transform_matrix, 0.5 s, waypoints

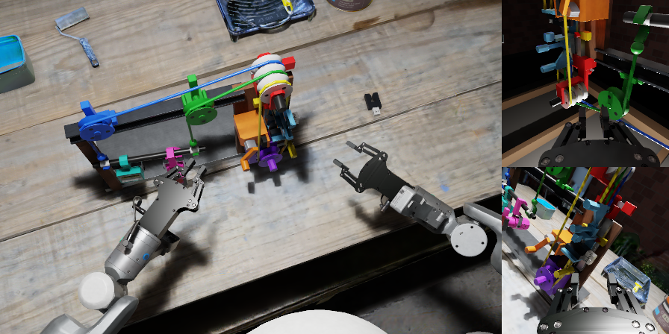R 408 -256 251, 83 56 3, 47 -73 49, 35. L 451 29 300, 61 -79 6, 79 61 0, 18. Camera 119 34 1067, 37 -12 -92, -31 -95 0
right matrix: -0.302 0.474 0.827 0.408 0.393 -0.728 0.561 -0.256 0.868 0.495 0.033 0.251; gripper: 0.035
left matrix: 0.042 0.791 0.611 0.451 -0.049 0.612 -0.789 0.029 -0.998 0.003 0.065 0.300; gripper: 0.018

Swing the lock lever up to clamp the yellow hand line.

right matrix: -0.334 0.407 0.850 0.411 0.518 -0.675 0.526 -0.228 0.788 0.616 0.015 0.242; gripper: 0.036
left matrix: 0.048 0.789 0.612 0.437 -0.059 0.614 -0.787 0.086 -0.997 0.002 0.076 0.294
